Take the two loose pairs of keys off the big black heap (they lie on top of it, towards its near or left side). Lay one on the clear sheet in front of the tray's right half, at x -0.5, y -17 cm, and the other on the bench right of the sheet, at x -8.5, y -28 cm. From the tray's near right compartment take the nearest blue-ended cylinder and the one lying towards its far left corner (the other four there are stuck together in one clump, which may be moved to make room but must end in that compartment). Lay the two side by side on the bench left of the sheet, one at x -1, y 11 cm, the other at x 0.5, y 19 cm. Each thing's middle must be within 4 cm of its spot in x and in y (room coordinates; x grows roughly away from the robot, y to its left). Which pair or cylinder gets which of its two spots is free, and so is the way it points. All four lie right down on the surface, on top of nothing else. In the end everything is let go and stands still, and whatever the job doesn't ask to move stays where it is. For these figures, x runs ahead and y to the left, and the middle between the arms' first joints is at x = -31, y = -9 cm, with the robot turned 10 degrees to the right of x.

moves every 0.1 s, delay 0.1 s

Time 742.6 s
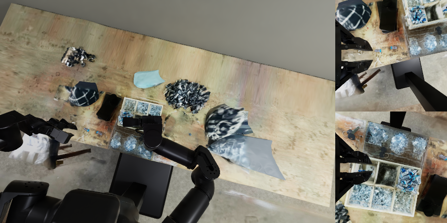C580 R473756270487599500501501600021e539691214 L371744260512599494456501410029e321622215

R532471488
R534479486
R531481488
R522487491e520483486
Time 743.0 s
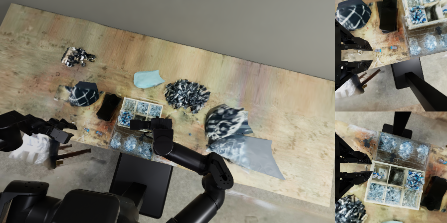C580 R486745265487599500501500600021e550683209 L371744260512599494456501410029e321622215

R515491494e514484491
R508494498
R503498499
hold
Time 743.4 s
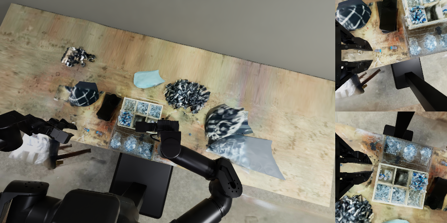C580 R490742264487599501502499600021e554679205 L371744260512599494455501410029e321622215

hold
hold
hold
hold
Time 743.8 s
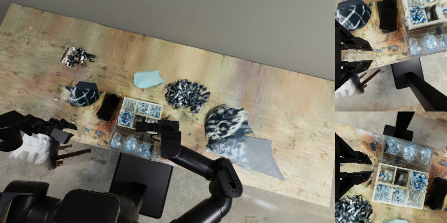C580 R490742264487599501502500600021e554679205 L371744260512599494456501410029e321622215

hold
hold
hold
hold
